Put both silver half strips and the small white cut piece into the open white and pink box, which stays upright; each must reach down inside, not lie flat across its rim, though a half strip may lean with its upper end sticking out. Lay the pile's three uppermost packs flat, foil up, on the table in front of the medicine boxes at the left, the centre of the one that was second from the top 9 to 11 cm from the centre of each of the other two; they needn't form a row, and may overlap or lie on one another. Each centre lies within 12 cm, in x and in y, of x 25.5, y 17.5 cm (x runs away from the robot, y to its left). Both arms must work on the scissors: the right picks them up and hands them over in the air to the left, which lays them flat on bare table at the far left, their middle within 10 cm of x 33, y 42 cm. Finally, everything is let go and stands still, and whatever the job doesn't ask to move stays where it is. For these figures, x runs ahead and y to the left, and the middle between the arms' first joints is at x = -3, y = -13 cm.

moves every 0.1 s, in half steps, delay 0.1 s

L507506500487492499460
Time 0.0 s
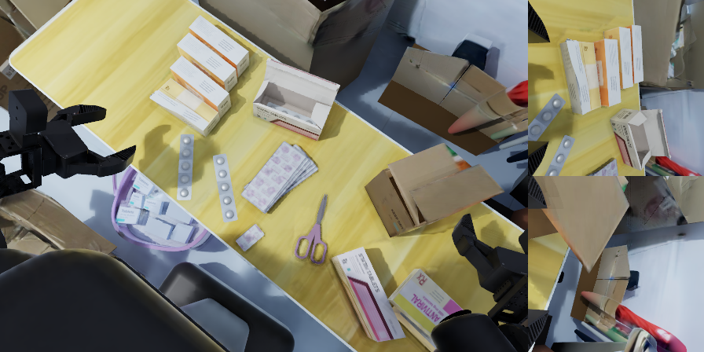C574 R603656279522559578596500473094e533651187 L439655321562557554567498426095e373620210

L514514500476484497460
L528512503468474495460e543602585
L534518501459466496467e582638633
L540518499458462502483
L543526493452456504491e460516631
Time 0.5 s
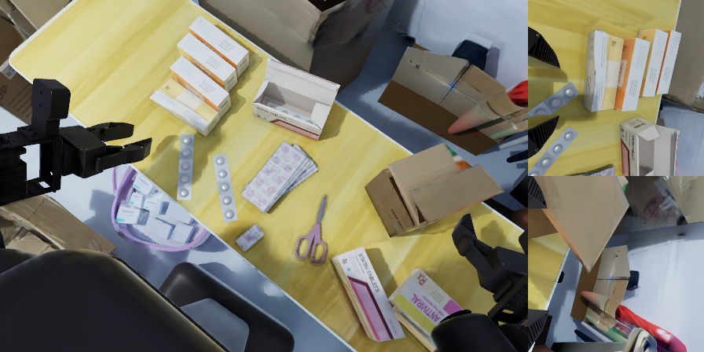C574 R603656279522559578596500473094e533651187 L443661320553569549580479444048e380635224

L550546459443446519500e434484614
L555566424432434531500e447490615
L554590387426428547500e413452682
L522618357423420564500e389294919
L519620338426442562500e430290923
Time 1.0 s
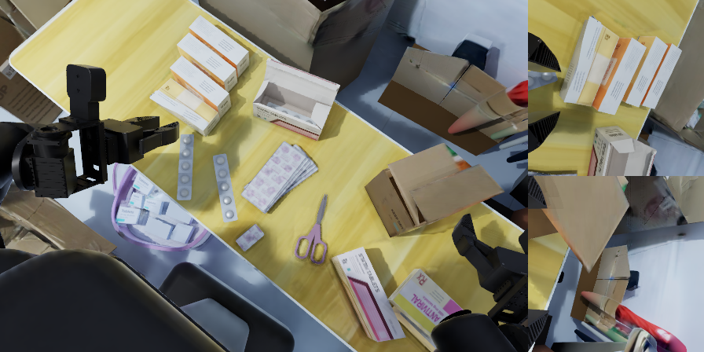C574 R603656279522559578596500473094e533651187 L459658325543572554590472467042e375636243

L462646328423446571500e488280908
L395660347431448580500e520280853
L336658389447444589500e538280800
L308654422454440593500e617254807
L302636453469438591500e664252783
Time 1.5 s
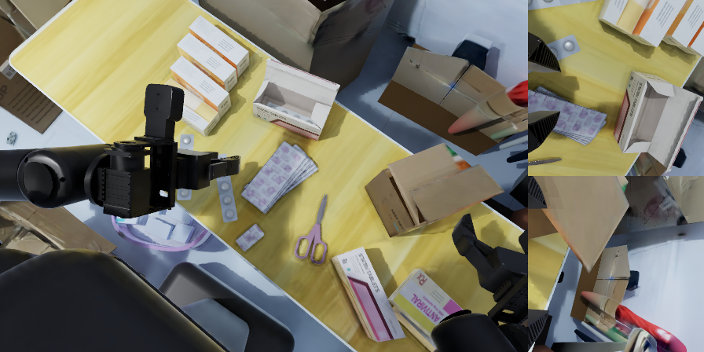C574 R603656279522559578596500473094e533651187 L485661304543583536590464474042e375625286

L292620488479440587500e646272735
L275610521489440584500e618284693
L264602555500442582500e589298654
L275586574507446575500e565320618
L298564583511452563500e543348585
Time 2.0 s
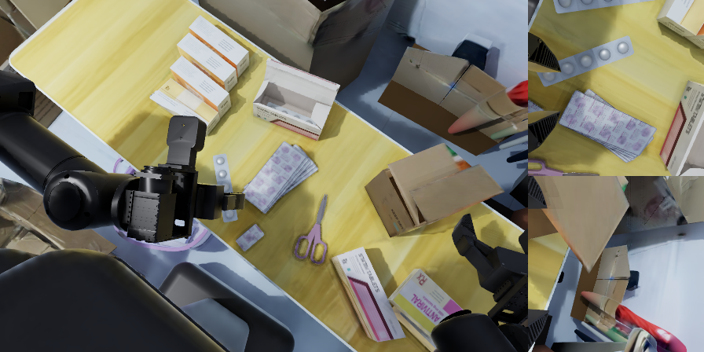C574 R603656279522559578596500473094e533651187 L482670291528593523596476484042e389612309

L336540579514462549500e522382555
L389518560511476531500e510422529
L460502527505494511500
L496498505
hold
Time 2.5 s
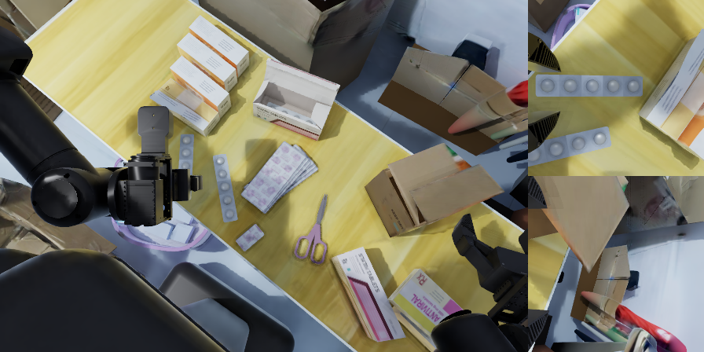C574 R603656279522559578596500473094e533651187 L460676301500595531600500502042e393595319

hold
hold
L494520494
L492540491
L489550491501498502500
L490548492
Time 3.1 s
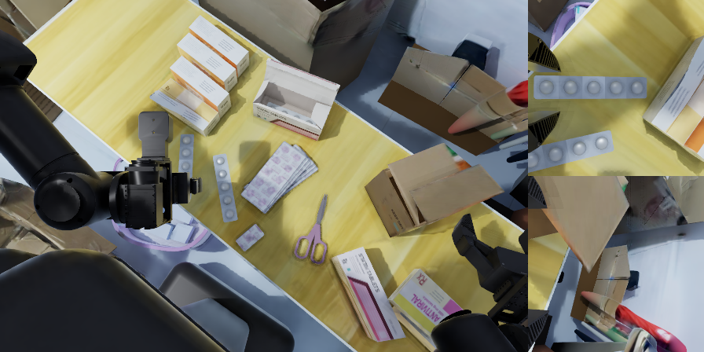C574 R603656279522559578596500473094e533651187 L459681300500595531600500502042e394597319

L493536493e523508506
L496522498e523498509
L499510503
L499506503
L500504500500500500476
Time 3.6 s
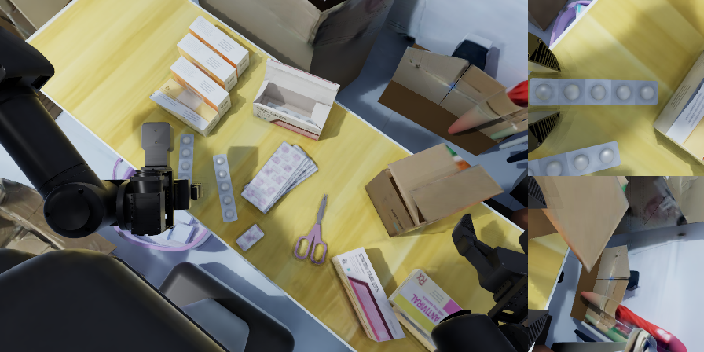C574 R603656279522559578596500473094e533651187 L458687299499595531600500502042e398599319

L500502500500500500476e511494505
L500502500498500501482e511494505
L500502500498500501492
L500502500500500500493
L499502498500500500493
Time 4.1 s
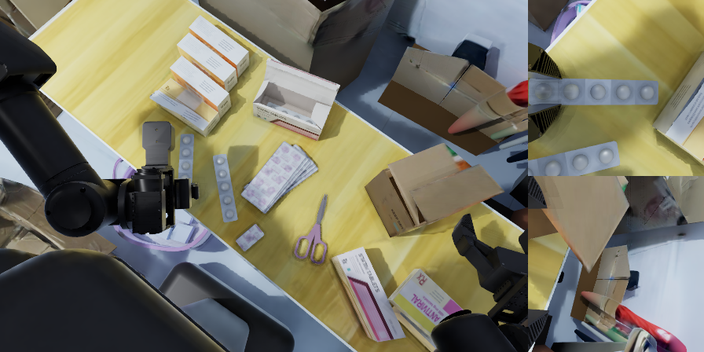C574 R603656279522559578596500473094e533651187 L458687299499595531600500503027e399598320

L499478498
L499452498
L503424501
L504408502
L507418503e506438513
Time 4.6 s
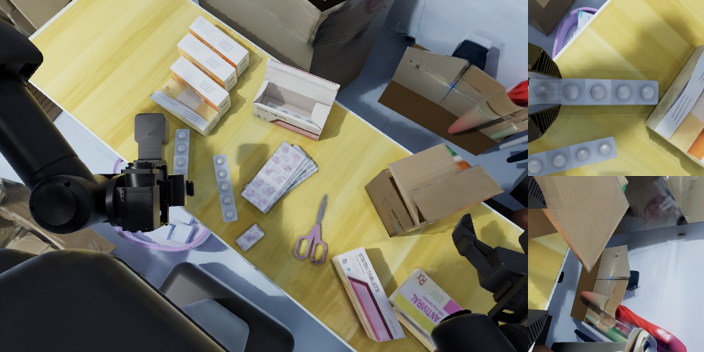C574 R603656279522559578596500473094e533651187 L457677299498595530600501503027e397593320

L507436503e517438515
L504466502
L502488503
hold
hold
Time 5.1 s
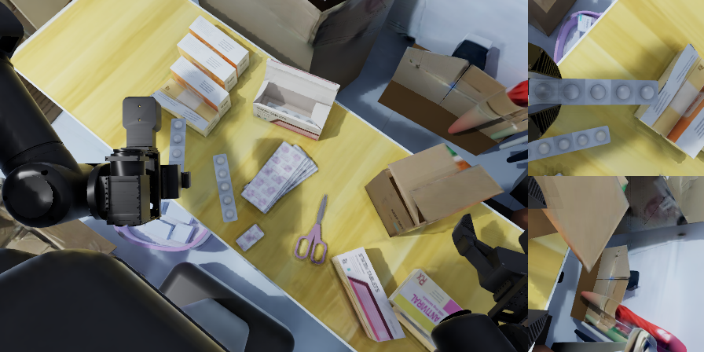C574 R603656279522559578596500473094e533651187 L458666299499595531600500503027e397583322

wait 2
L512492514498516504490
L522484529496532508490
L543466560497548507490
L552460574495562511490e476418485
L558454586497568514490e509418496
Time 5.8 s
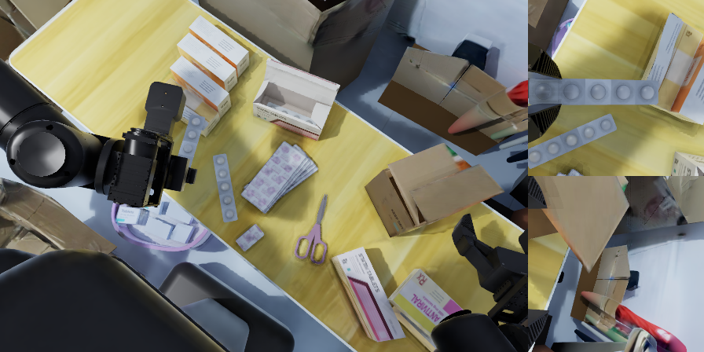C574 R603656279522559578596500473094e533651187 L462665303500597525596507475026e392574320

L560454592498572516490
L561458591500572517490
L558462589501572519490
L554468584502570518490
L552474581504568517490e590480512
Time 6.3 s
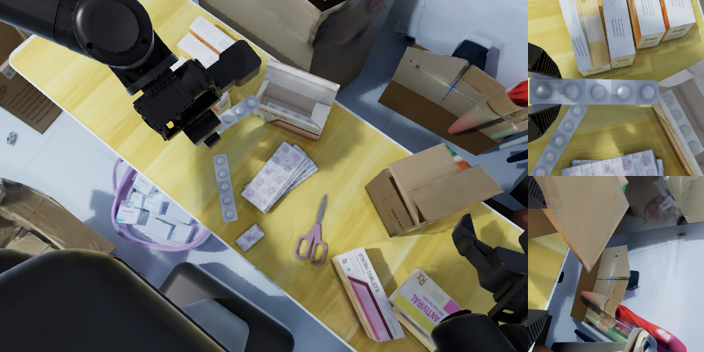C574 R603656279522559578596500473094e533651187 L475656322499598520558517421026e404558321

L552478578507568517490e590498512
L555484571505568518490
L555486567505568518490
L555488567507568517490
L555492560508568516490
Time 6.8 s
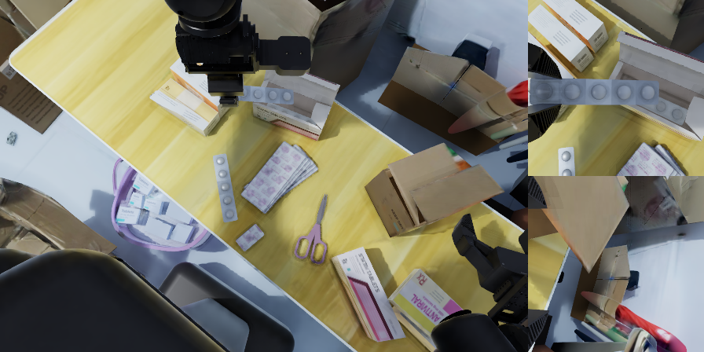C574 R603656279522559578596500473094e533651187 L487652341498597526498526403026e424556323

L555494560510574518490e535460484
L547492553508568516490e530444480
L532490548510560518490e523446480
L509494528506532513490
L498500508503508505490
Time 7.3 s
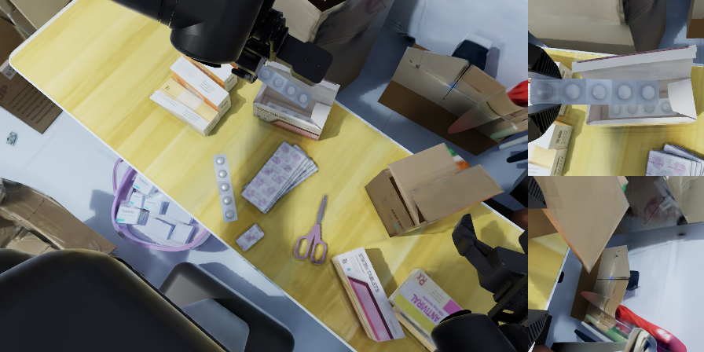C574 R603656279522559578596500473094e533651187 L497651352501595531452528417026e431552321

hold
hold
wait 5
L509526492
L519550485501500502490
L527568475
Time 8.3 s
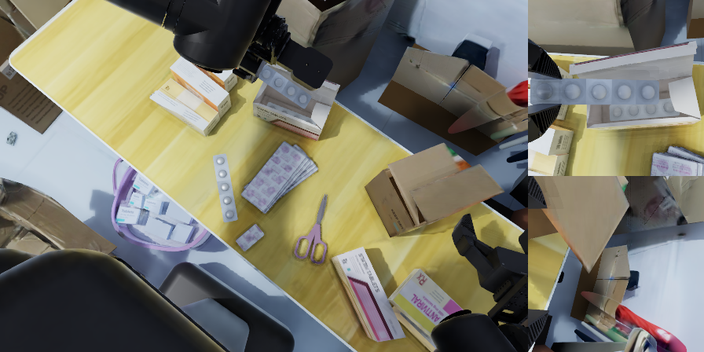C574 R603656279522559578596500473094e533651187 L499653352501594533450529419026e433553321

L535566477
L534562479496498498490
L532554483495498496490
L518544490496498493490
L506538494496500491490
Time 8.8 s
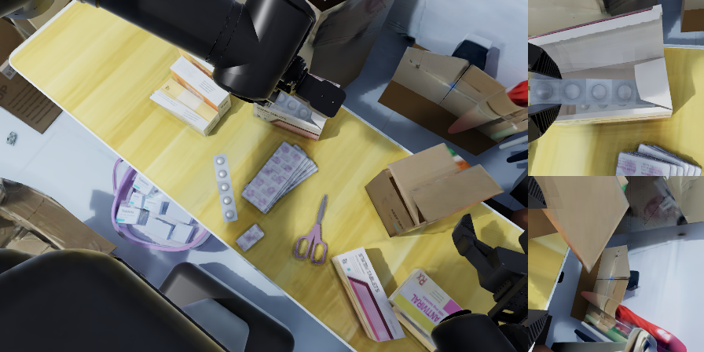C574 R603656279522559578596500473094e533651187 L507668347502595532450529418026e442563322

L496522501496498493490
L497508499
hold
hold
hold
L498500501500500500514
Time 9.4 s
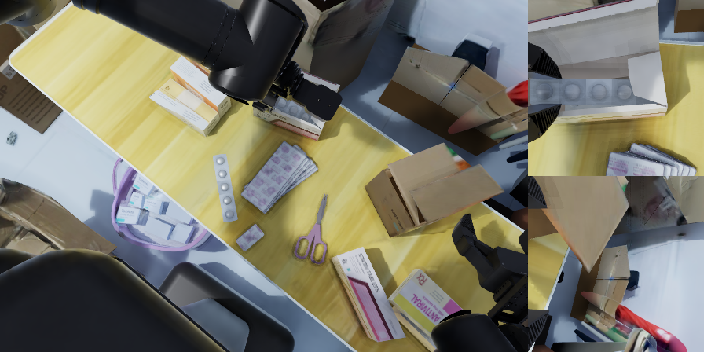C574 R603656279522559578596500473094e533651187 L507671347505595530452529417026e440566323

L498498501500500500511
L497474492500500500508
L496450483
L479448461491518497506
L458462441479538495506
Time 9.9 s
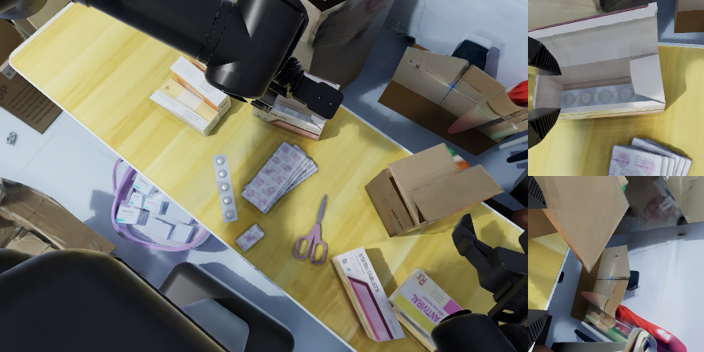C574 R603656279522559578596500473094e533651187 L506666344506596529450528418036e436563323

L432496435472550495500
L427520431468556495500e369500502
L419538429466558499500e386524499
L423542429464558500500
L428544435467554505500
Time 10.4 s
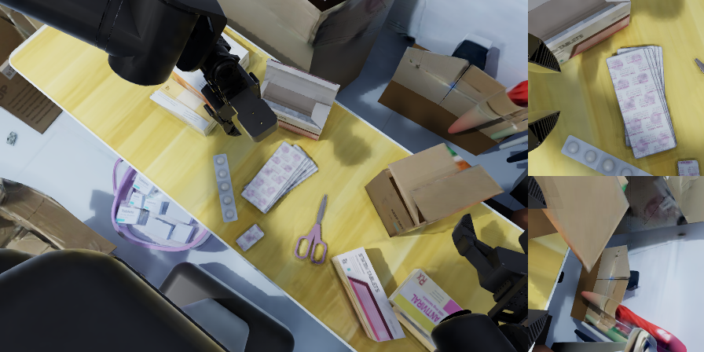C574 R603656279522559578596500473094e533651187 L491667326517598495416512447041e411560323

L432546445470550506500
L447538456477540506500e486540504
L459532472483528504500e493536504
L484514484491512501500
L493506497
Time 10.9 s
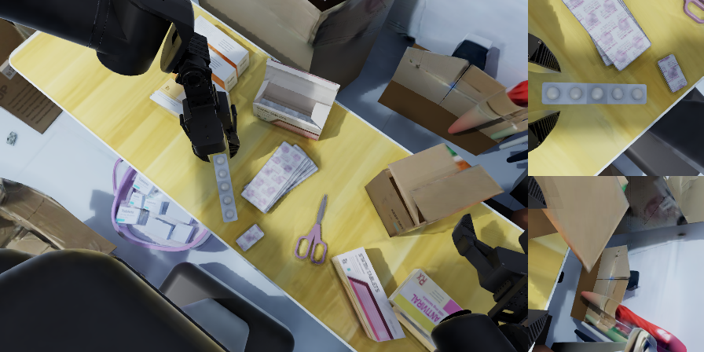C574 R603656279522559578596500473094e533651187 L478676314507595470402501480041e405567324

hold
hold
hold
L499520498
L501540497
L498550497
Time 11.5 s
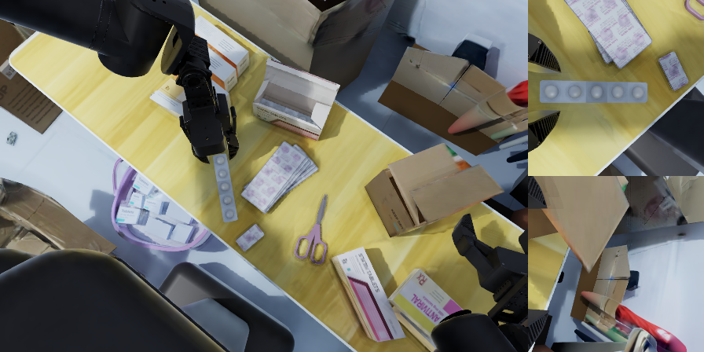C574 R603656279522559578596500473094e533651187 L478679314507595470402501479041e405569324

L496548498
L497534499
L497520499
L500510500e497512499
L501508502e496512501
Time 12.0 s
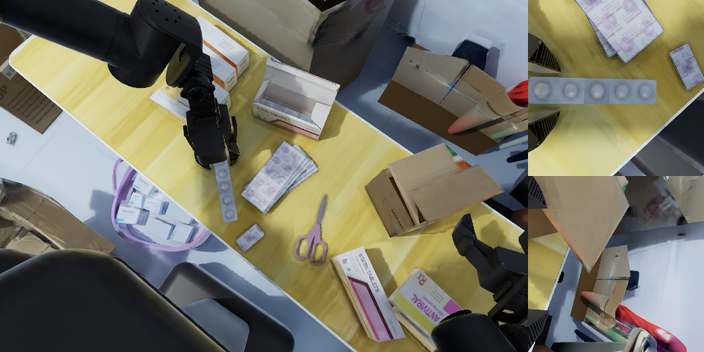C574 R603656279522559578596500473094e533651187 L478687313506595470402500480041e409573325

L501504502500500500477
L499502503500500500477
L499500503502500499482
L497502502500500500493
L497502502500500500493
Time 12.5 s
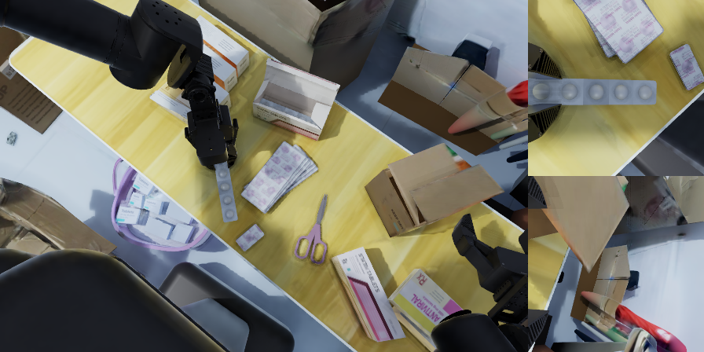C574 R603656279522559578596500473094e533651187 L478687313507595470402501480026e408574325

L498502501500500500493
L498482501
L498464501
L502456503
L502458503
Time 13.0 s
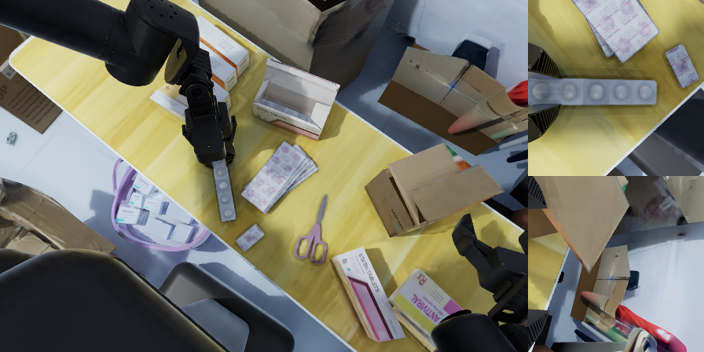C574 R603656279522559578596500473094e533651187 L477683313506595469402500480026e406572325

L501474502
L503488501
hold
hold
hold
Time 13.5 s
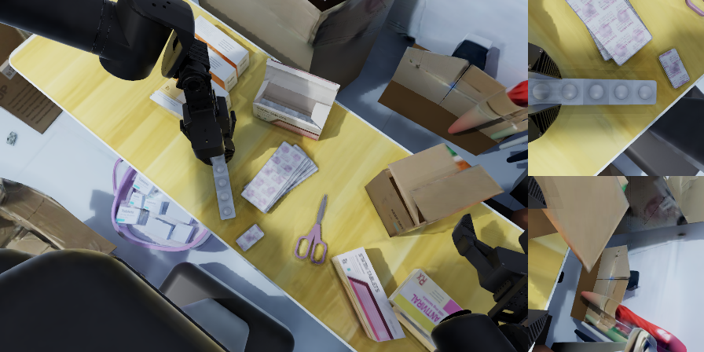C574 R603656279522559578596500473094e533651187 L478679313507595470402500480026e404570324

L512478521509486499490
L521458539516472499490
L537430562527458497490
L545414578534448497490
L552410588539442498490e515468497
L554418591542442501490e548476506
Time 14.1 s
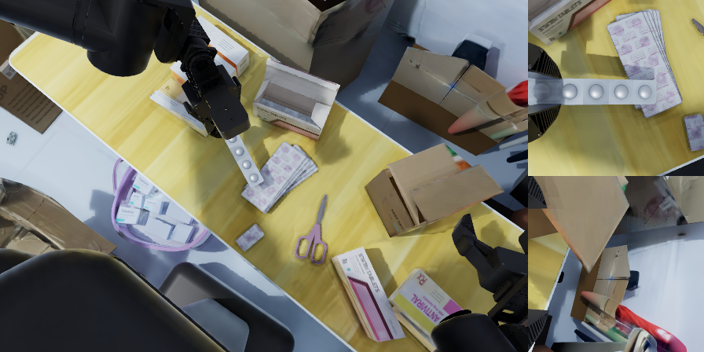C574 R603656279522559578596500473094e533651187 L484665328513599494416508447027e404563322

L555434586538444503490
L554444584536446507490
L543462567529456507490
L535474549522468504490
L516490523509484503490
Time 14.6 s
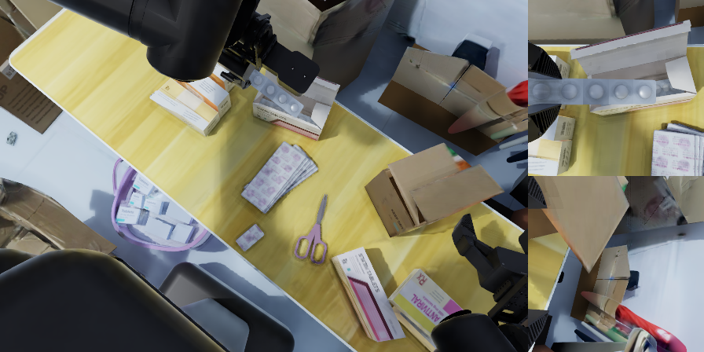C574 R603656279522559578596500473094e533651187 L495651349503595530447527419027e422559324

L509498506
hold
hold
hold
L509522496
L519542492
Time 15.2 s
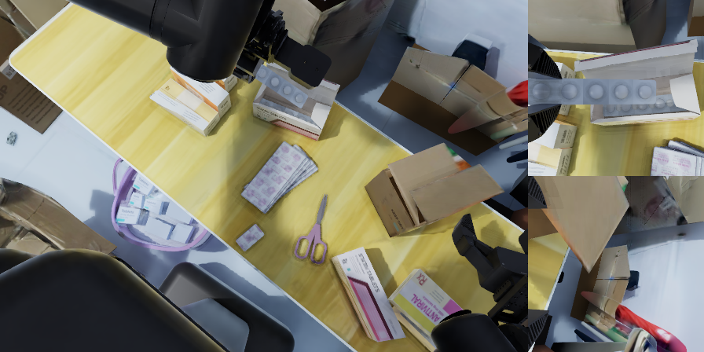C574 R603656279522559578596500473094e533651187 L497650351501595532451528418027e428561324

L526556485
L532558483501500502490
L535554481
L537548480497500499490
L524538489496500493490e516518499
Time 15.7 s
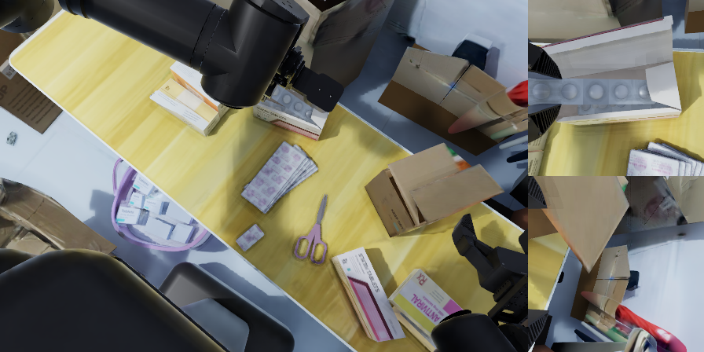C574 R603656279522559578596500473094e533651187 L504663348500594533450528418027e436570324

L513534494496500491490e494512502
L499528503496498491490
L495528503495498489490
L494516502497498492490
L499506498
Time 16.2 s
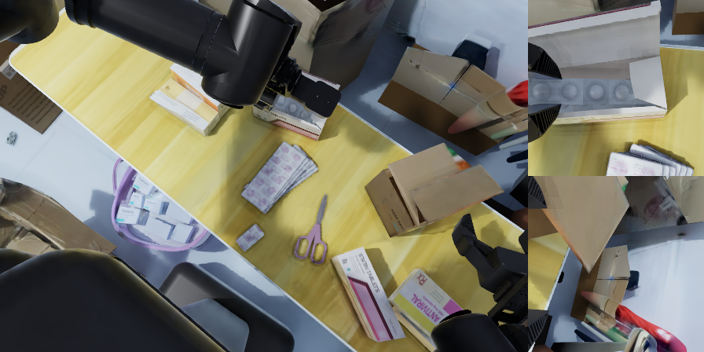C574 R603656279522559578596500473094e533651187 L507670347507595530453529417027e435574325

hold
hold
hold
L500498500500500500514
L500498500500500500511
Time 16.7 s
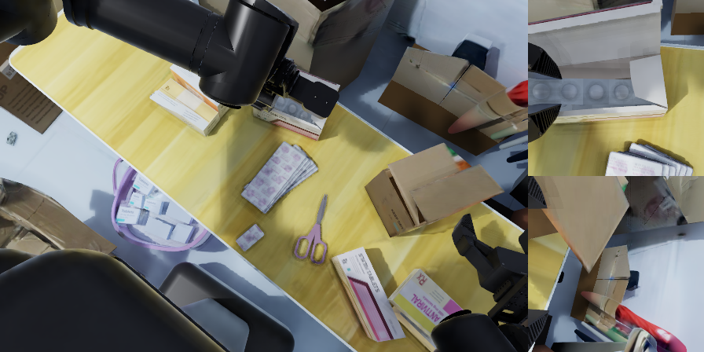C574 R603656279522559578596500473094e533651187 L507671347508595529453530417027e434575325

L498470489500500500508
L497442481
L494444441497480502506
L485464402492458506506e557512488
L491500364483446507500e579496481
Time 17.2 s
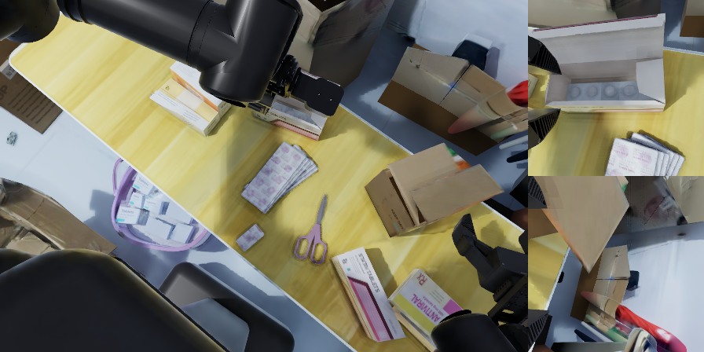C574 R603656279522559578596500473094e533651187 L504663339503596529461528412038e435573325

L481508361485428510500e577446475
L477514333482412512500e570436472
L472514314481394515500e558440475
L463520308481378518500e535460484
L450528307480368523500e513488494
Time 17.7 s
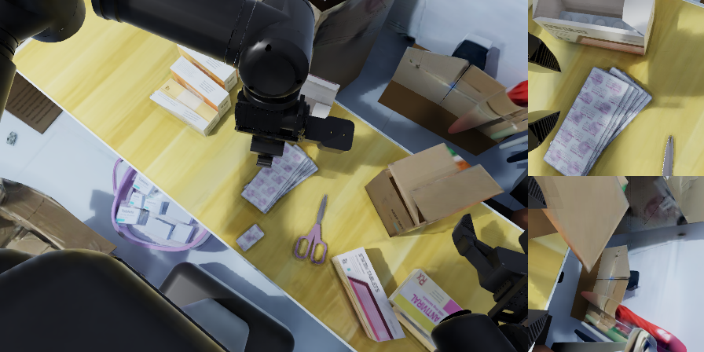C574 R603656279522559578596500473094e533651187 L504668312497599513487513402041e444571323

L437538313480368528500e491520504
L428546324480376531500
L430544359482408527500e466566513
L446536394485438517500e465574512
L474518440489476505500
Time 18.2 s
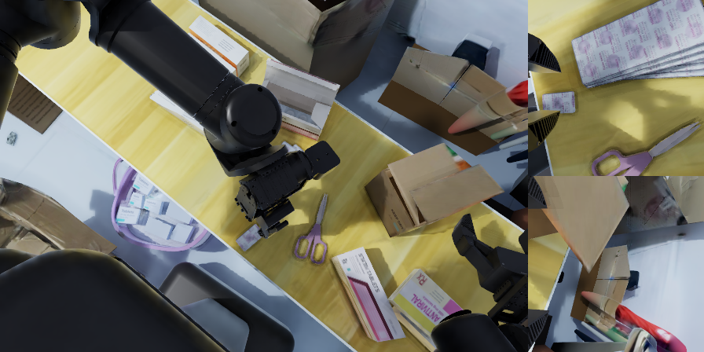C574 R603656279522559578596500473094e533651187 L497675278485598491561502421041e442576323

L496502483
hold
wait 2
L501520502
L502540503
L498550501
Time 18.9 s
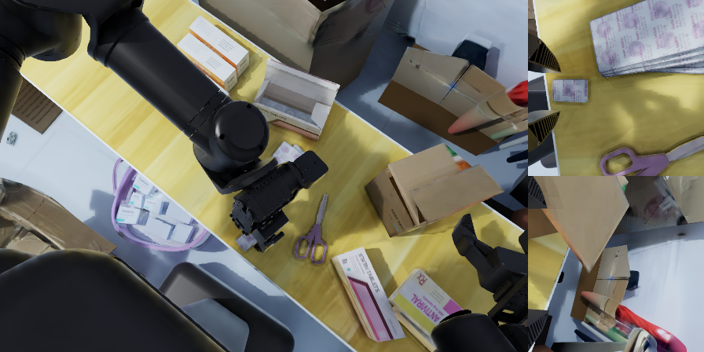C574 R603656279522559578596500473094e533651187 L495679274485598486565500424041e440583324

L497548499e497556495
L499534498e491552497
L499522496
L502510499
L501506502
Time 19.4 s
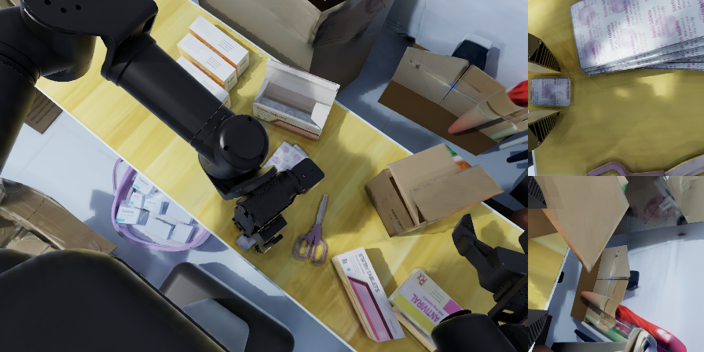C574 R603656279522559578596500473094e533651187 L495687274484598486565500424041e440591323

L500504500500500500477
L500502500500500500477e497510499
L500502500500500500482e497510499
L499504498500498500492
L499504498500500500493
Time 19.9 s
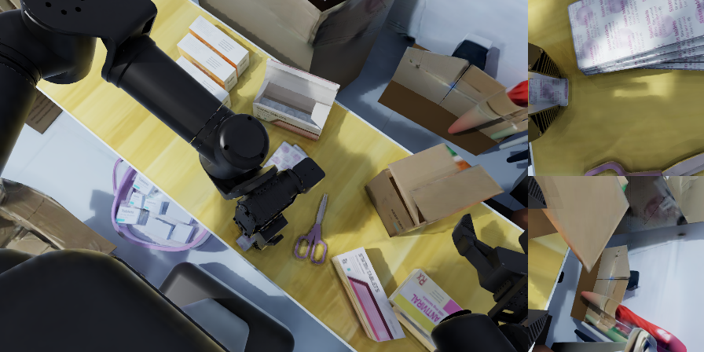C574 R603656279522559578596500473094e533651187 L496687274484598486566500424026e439592323

L497504499500500500493
L497486499
L497466499
L500456500
L504456502
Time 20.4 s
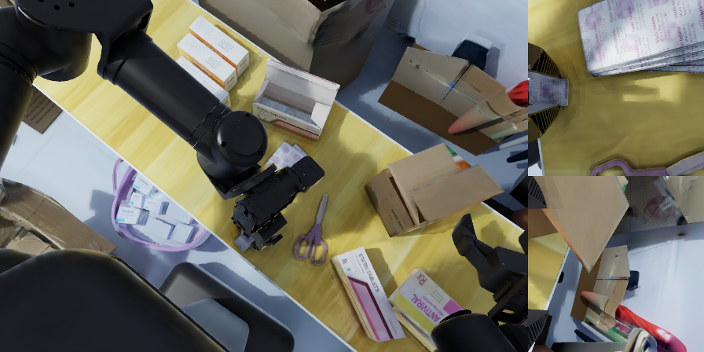C574 R603656279522559578596500473094e533651187 L495683273484598486566500425026e438591323

L501474502
L501490502e496504501
Le497510499
hold
hold
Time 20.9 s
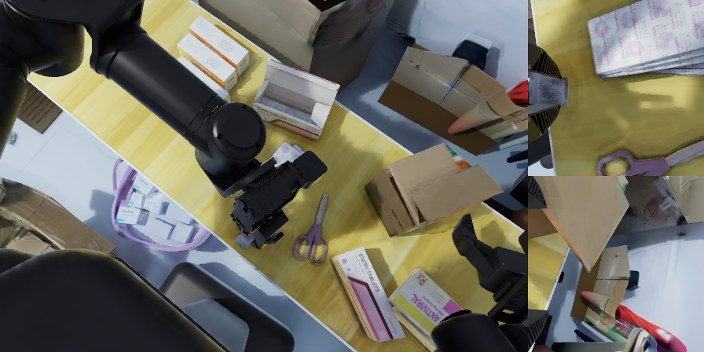C574 R603656279522559578596500473094e533651187 L495679274484598486566500425026e436589324

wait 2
L507492524507496496490
L515486548512492489490
L526474581519484482490
L531466600524480479490
L534462612528480477490
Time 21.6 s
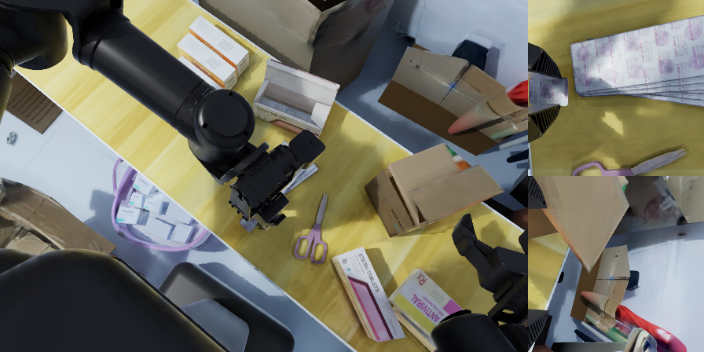C574 R603656279522559578596500473094e533651187 L498676286494600496572502430026e431586325

L534462612529480475490
L534464615529478475490
L533466613529480478490
L532468616530480480490
L533470617532478479490e483508500
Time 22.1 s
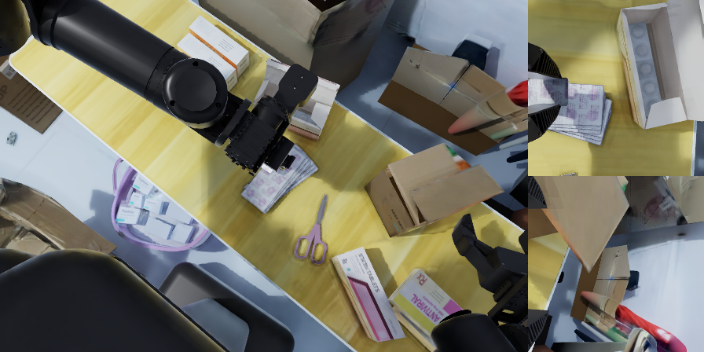C574 R603656279522559578596500473094e533651187 L507667315513597523583502445026e422581326

L530474612530478480490e490514499
L527480605527478482490
L520486583523484487490
L516492559516490492490
L508498526508496497490
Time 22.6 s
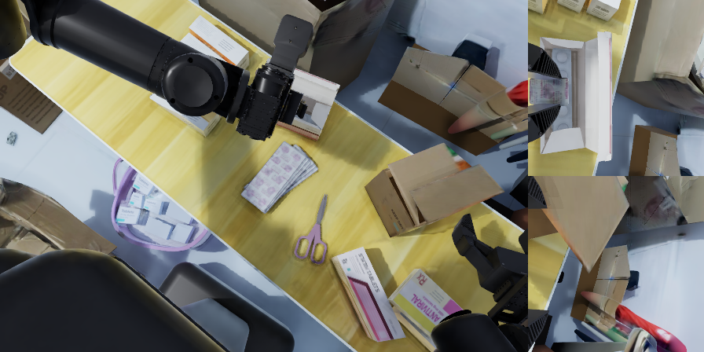C574 R603656279522559578596500473094e533651187 L514661341521585548592500460026e420583326

L503500508
hold
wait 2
L502528503
L504552509
L500570507
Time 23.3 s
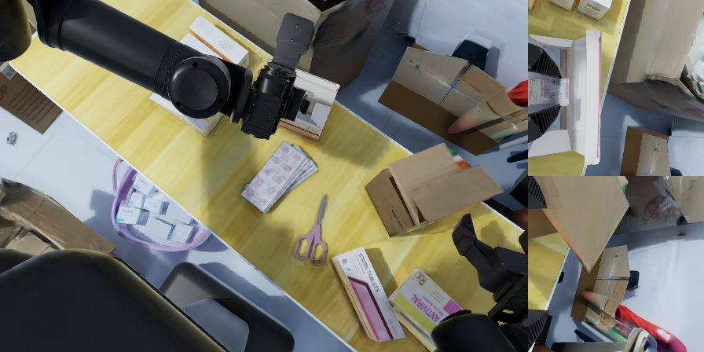C574 R603656279522559578596500473094e533651187 L515663343521584551592500461026e422584326

L499572506
L498562501
L497550499
L500524500
L500510500
